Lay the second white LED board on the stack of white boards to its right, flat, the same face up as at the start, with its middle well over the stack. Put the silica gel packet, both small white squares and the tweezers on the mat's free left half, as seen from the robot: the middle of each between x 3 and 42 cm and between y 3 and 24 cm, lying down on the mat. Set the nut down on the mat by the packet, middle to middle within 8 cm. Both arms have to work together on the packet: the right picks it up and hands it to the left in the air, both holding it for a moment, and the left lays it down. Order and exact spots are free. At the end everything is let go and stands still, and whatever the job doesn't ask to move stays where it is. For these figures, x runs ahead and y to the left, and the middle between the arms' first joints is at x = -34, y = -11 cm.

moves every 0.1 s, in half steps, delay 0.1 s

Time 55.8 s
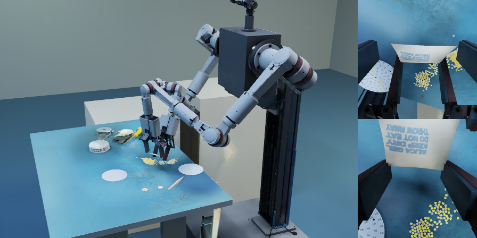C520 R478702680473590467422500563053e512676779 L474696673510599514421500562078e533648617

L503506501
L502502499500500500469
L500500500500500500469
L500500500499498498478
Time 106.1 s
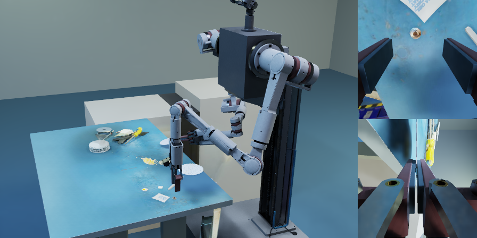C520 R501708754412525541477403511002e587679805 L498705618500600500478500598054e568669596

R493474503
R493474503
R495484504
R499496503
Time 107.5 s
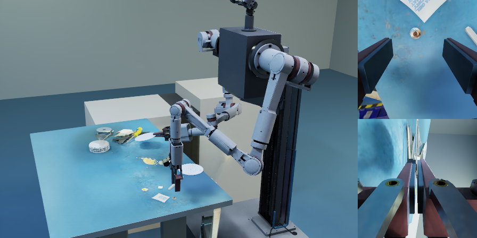C520 R464700747411523540478403507002e576681792 L498705618500600500478500598054e568669596

R320478484499496498499e429492416
R335480488496498497499e431486420
R359482487495496498499e437482428
R387486490494496496499e448482443
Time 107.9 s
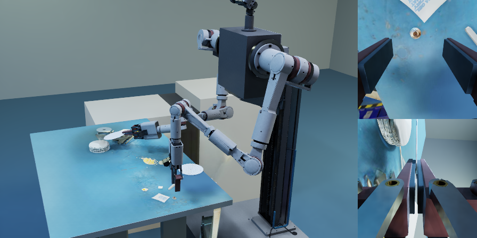C520 R427696743410524536477403507002e562679775 L498705618500600500478500598054e568669596

R419490492495496498499e462484456
R453492498e480490476
R484498499e491496491
hold
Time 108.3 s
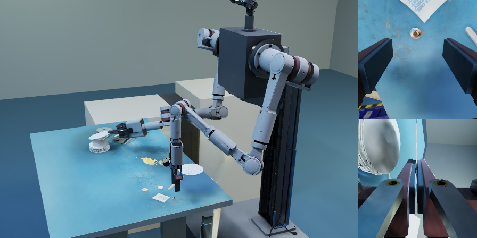C520 R412695742409527533475404509002e555676767 L498705618500600500478500598054e568669596

hold
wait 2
R498512501
R496524502
R495526504e472518533
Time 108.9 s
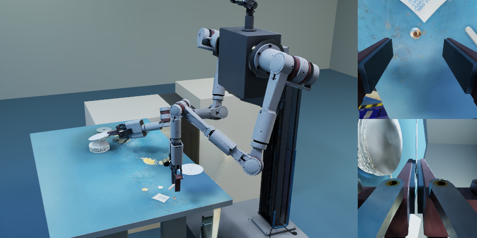C520 R412696741410527533474404510002e554677768 L498705618500600500478500598054e568669596

R495526504e463522544
R493524503
R494526505
R496520502e473512528
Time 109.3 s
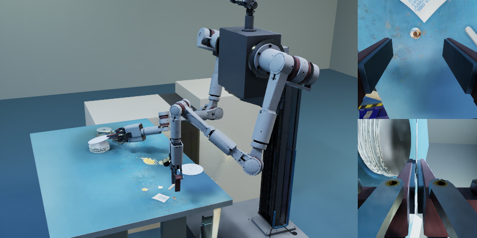C520 R411702743410527533475404509002e549680774 L498705618500600500478500598054e568669596

R498514501e469512532
R496510500
R498508501500500500515
R500508500499500498515
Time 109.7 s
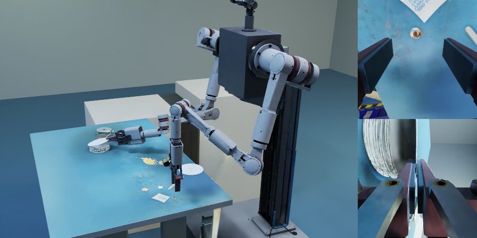C520 R410704743409526533476404510002e545681777 L498705618500600500478500598054e568669596

R512506497500500500516e486508522
R523506492500500500507e488508526
R513502494
R514502496
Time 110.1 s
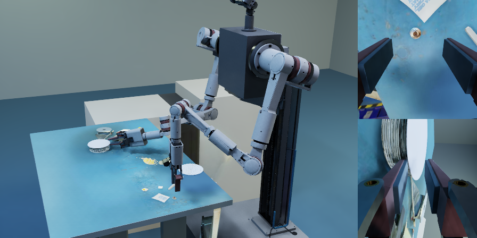C520 R413707742410528534474404509019e543682781 L498705618500600500478500598054e568669596

R523502492
R528502489e498504514
R519502493e489506519
R513490494
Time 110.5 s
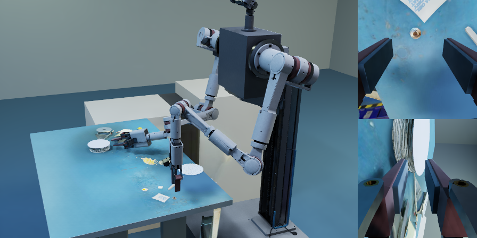C520 R418708740410528533474404509019e544683781 L498705618500600500478500598054e568669596

R517482494
R520482491
R513490494e490504511
R507486497500500500531e481504516
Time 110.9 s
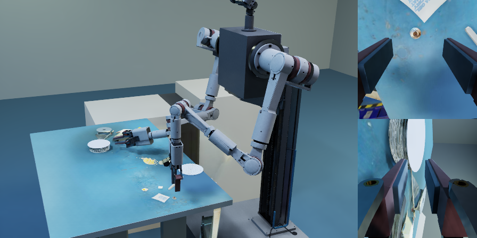C520 R421705739410528533474404510019e545683782 L498705618500600500478500598054e568669596

R503474496501498502531
R505472497500500500520
R508474498
R507474497e488502508
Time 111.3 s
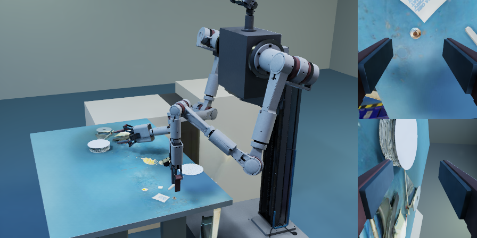C520 R422700739410527533475404509049e543683784 L498705618500600500478500598054e568669596

R507474497e483502510
R503474496
R501488497
hold
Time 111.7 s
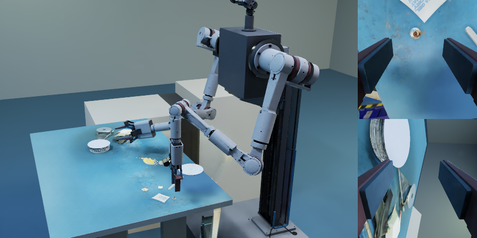C520 R423695738410527534474404509049e542683784 L498705618500600500478500598054e568669596

hold
hold
hold
hold
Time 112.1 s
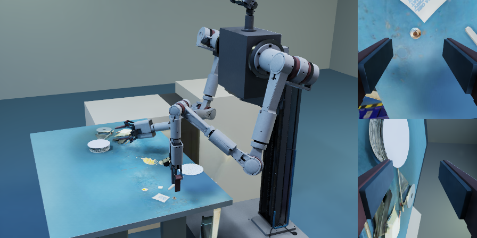C520 R423694738410527534474404509049e541683784 L498705618500600500478500598054e568669596

hold
hold
hold
hold
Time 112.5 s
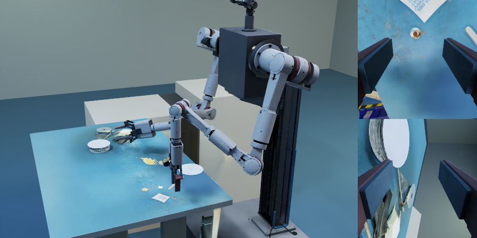C520 R423694738410527534474404509049e541683784 L498705618500600500478500598054e568669596

hold
hold
hold
hold
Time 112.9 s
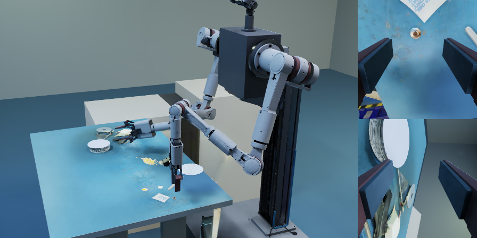C520 R423694738410527534474404509049e541683784 L498705618500600500478500598054e568669596

done
